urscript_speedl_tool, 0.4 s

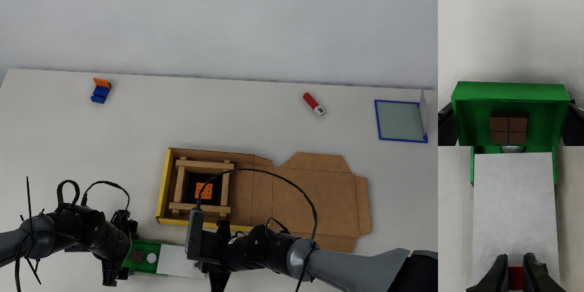R -36 785 135, -52 85 6, 11 0 99, 10. L -189 803 152, 17 98 -3, 8 1 100, 66. Camera 821, 0 89 46, 100 0 0

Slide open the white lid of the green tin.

speedl(in_tool([-0.008, 0.000, -0.004, 0.00, 0.00, 0.00]), a=5) # right
rq_move(255) # right
speedl(in_tool([0.000, 0.000, 0.000, 0.00, 0.00, -0.01]), a=5) # left
rq_move(112) # left
